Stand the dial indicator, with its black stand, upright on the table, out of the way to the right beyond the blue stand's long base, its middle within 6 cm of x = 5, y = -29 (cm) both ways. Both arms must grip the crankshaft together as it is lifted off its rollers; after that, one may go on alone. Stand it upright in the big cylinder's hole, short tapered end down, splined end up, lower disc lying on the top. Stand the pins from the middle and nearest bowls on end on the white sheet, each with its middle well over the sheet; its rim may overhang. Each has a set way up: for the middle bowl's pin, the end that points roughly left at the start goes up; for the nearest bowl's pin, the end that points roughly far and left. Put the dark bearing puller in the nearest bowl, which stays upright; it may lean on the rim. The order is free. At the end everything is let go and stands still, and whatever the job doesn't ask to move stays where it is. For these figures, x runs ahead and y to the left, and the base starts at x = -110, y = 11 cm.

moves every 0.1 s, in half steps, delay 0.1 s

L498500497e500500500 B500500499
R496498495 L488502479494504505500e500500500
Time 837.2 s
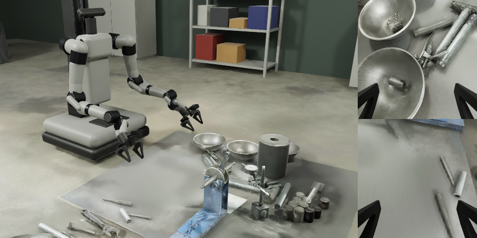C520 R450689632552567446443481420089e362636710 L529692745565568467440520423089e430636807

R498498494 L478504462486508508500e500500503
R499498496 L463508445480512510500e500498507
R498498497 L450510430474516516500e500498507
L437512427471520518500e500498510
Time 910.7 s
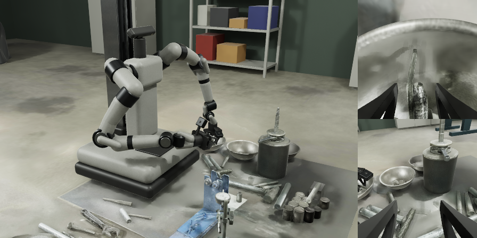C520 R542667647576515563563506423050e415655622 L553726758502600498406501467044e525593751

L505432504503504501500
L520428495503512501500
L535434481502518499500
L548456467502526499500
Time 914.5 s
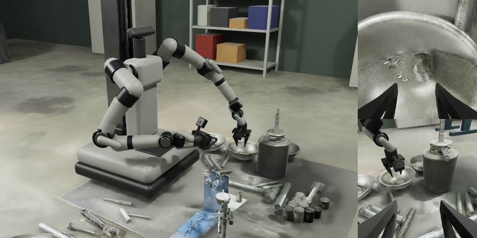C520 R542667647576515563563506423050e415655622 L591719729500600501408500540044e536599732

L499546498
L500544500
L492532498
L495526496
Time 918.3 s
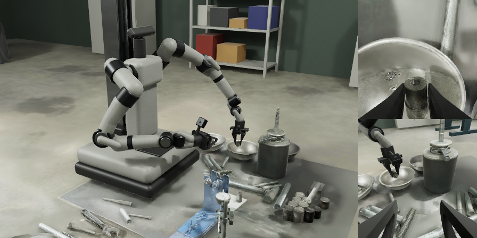C520 R542667647576515563563506423050e415655622 L586710723494598479405501531027e534593738

L482462462463484513490
L479466466464484514490
L483464464463486513490
L483462461463486513490
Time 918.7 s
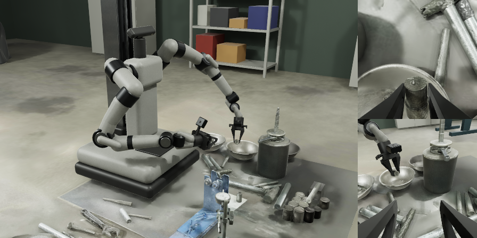C520 R542667647576515563563506423050e415655622 L582703714489587452402498520027e532592743

L481464460463486513490
L481464460463484513490
L482462462463484513490
L482462462463486513490
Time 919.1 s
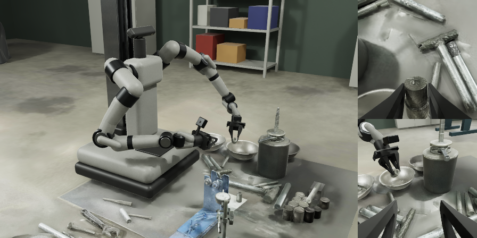C520 R542667647576515563563506423050e415655622 L578697707488573433401494511027e530593746

L484460463462486511490
L482462462462486511490
L482462462463486513490
L483462464464486514490
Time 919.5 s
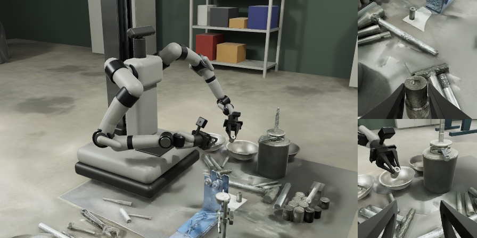C520 R542667647576515563563506423050e415655622 L574690700490552415401487504027e528595749

L486462462464484514490
L487466463469484519490
L487472466473484521490
L490478468479482527490
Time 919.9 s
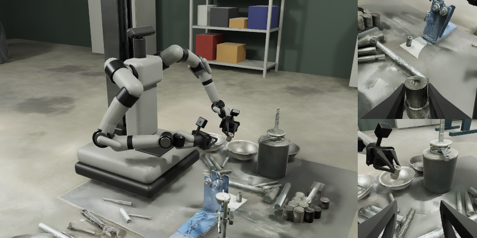C520 R542667647576515563563506423050e415655622 L570685693495531405403474497027e526597751

L493482469481482530490
L490484468482484532490
L490484471483484534490
L487486471483484534490
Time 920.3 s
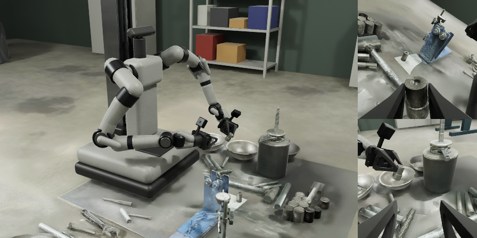C520 R542667647576515563563506423050e415655622 L568681686504517401414451488027e525597753

L488486472485484533490
L489486469483484534490
L490486471483484534490
L489486469483484534490
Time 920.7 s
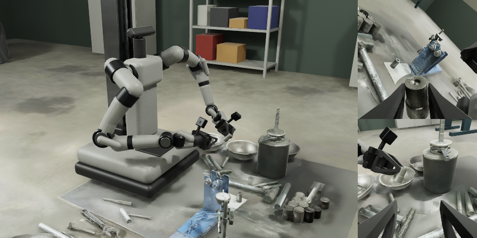C520 R542667647576515563563506423050e415655622 L566680681513508401429431485027e525597753

L487486471483484534490
L490486471483482534490
L490488471484482535490
L488490472484484535490
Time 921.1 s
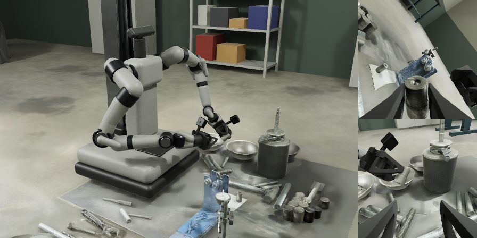C520 R542667647576515563563506423050e415655622 L564677675523501403450415487027e524597754

L490490471486484534490
L491490473486482534490
L490488471484482535490
L488490472484482535490
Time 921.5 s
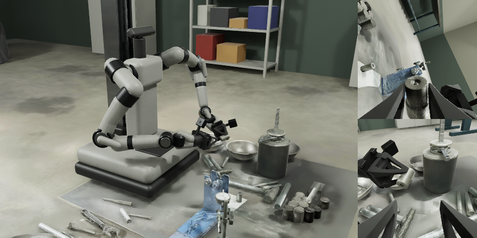C520 R542667647576515563563506423050e415655622 L562676671534498406470405492027e523598755

L487490471486484534490e489512513
L487490471486484534490e488516514
L489492474484482535490
L488494477484482535490
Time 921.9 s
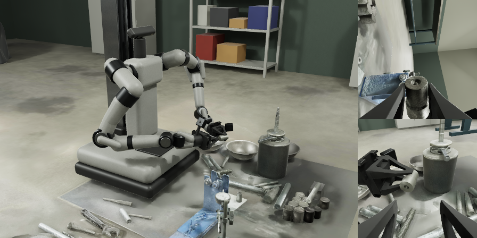C520 R542667647576515563563506423050e415654622 L560674664547498412497400501027e520602758

L482498474484484531490
R498496501 L469512491491490531490e414562536
R499488503 L465516500497494525490e436538522
R499494503 L468506494492492526490
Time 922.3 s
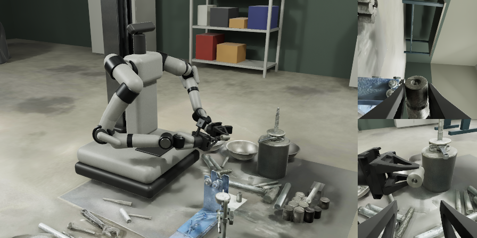C520 R543667647576515563563506423050e415650622 L559674662554499416510401507027e507614763

R498510504 L480490479488490526490
R498512504 L483488480485486525490e385584495
R498510501 L475500485491494520490
R498506501 L492492486493496511490
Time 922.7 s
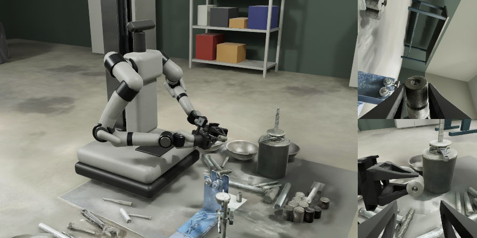C520 R542667647576515563563506423050e416648623 L557675660559503419523404513027e490626764

L502476480490494511490e454534481
L498476478488492514490e437544473
L496482486490494511490
L498482489492496507490
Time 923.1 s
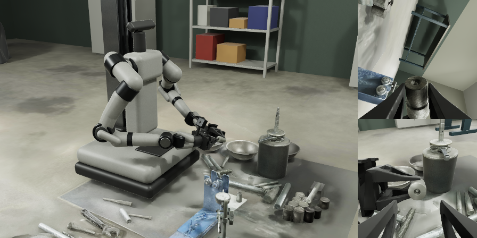C520 R542667647576515563563506423050e416648623 L556675657562506422531407518027e482632761

L502480487494498506490e466524478
L504478488495498503490e469522479
L502480492495498499490
L500484493
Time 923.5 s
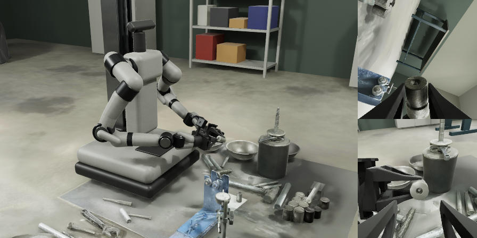C520 R542668647576515563563506423050e416648623 L555674657564507423534408520027e476636758

L500484493
L500486493
L500484493
L500486493
L499490494
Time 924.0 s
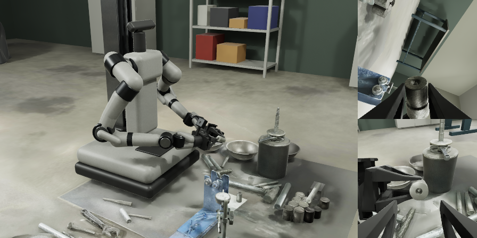C520 R542668647576515563563506423050e416648623 L555673656564506423534408521027e476636758

L501494497
L502494499
L502494499
L502496499
L502496499
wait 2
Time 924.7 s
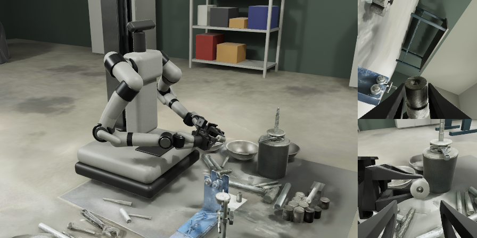C520 R542668647576515563563506423050e416648623 L555673656563506423534408521027e476636758

hold
R508500505
R512502509
R525502518
R531498516
R528494511
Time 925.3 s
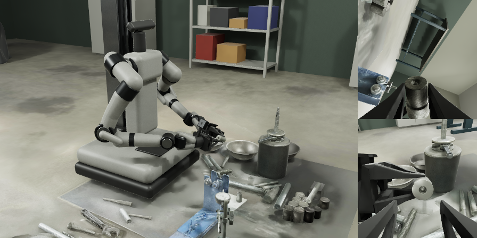C520 R544670650575516564564507423050e418649624 L555673656563506423534408521027e476636758

R525494506
R523496507
R520494506
R518494506
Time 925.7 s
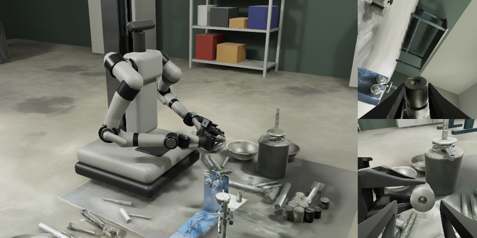C520 R548671653575515564564507424050e422650625 L555673656563506423534408521027e476636758

R516496504
R516496504
R516494504
R515492502
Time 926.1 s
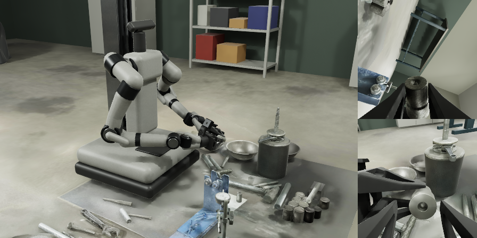C520 R550671655575515564564507424050e424651626 L555673656563506423534408521027e476636758

R509492499499502498460
R506492494497502499460
R505492497497502499464
R501494502499498498472
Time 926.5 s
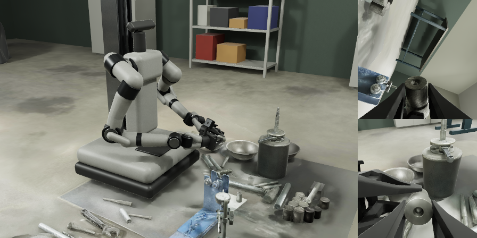C520 R552671654576515563563507422030e425651626 L555673656563506423534408521027e476636758

R501494502499498498472
R501494502500500500472
R501492502
R501494502
R501494502
R501494502
R501496502
R501496502
L500500500501500502519
L500498500500500500519
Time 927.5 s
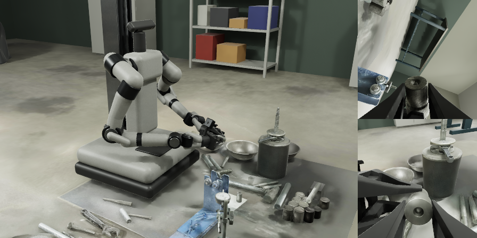C520 R552671655576516563563506422029e425651626 L556673656563505423533408521028e476636758

L500498500500500500517
R502500492
R502500492
R500500496
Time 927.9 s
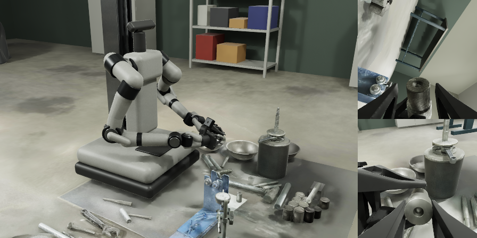C520 R552671656576515564564507423029e425651626 L556673656563505423533408521044e476636758

hold
R495496491 L500498504
R490494487 L498500508
R484492482499500503490 L497502518e463508489
R478498478500502507490 L495504526e451512485
R483508473497506514490 L494510529
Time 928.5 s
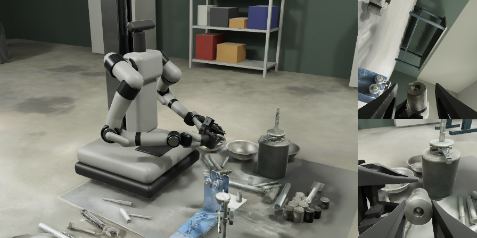C520 R550669652576518562562506422029e423650625 L556671659564504423533408523044e473637757

R491518470494510520490 L493512527
R505530466490516527490 L495510522e465508484
R516536465487518529490 L496508516e458516474
R523534465486518527490 L496508509
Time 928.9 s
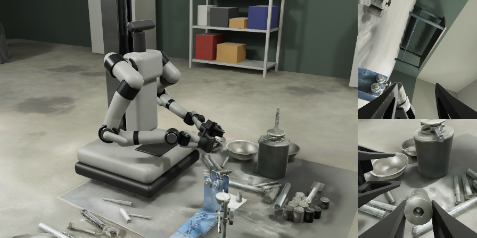C520 R548676646576534555555512417029e423649623 L555672662563504422533408522044e467638756

R525530471488516526490 L499506505
R524536469487516529490 L498504504e475514473
R524536467485518530490 L497504502e468518466
R524532467484518528490 L499506505
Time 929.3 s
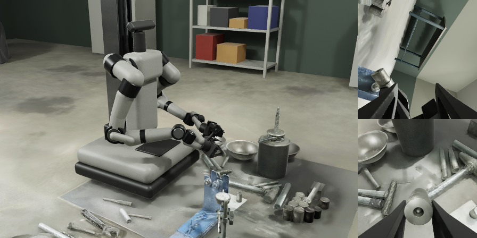C520 R552685639572555542541515410029e430650622 L555672663563504422533408522044e463640752

R524532469486516527490 L498508504
R525532468487516529490 L499504503e476512468
R525532468487518529490 Le470518458
R526530470486518527490
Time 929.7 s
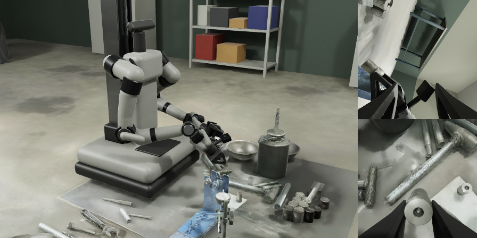C520 R555694633562573528527514405029e442649622 L555673663563504423533408522044e460642749

R525530471486516527490
R526530470484516528490 Le480510467
R528530469485516530490 Le477514462
R526530470487516529490
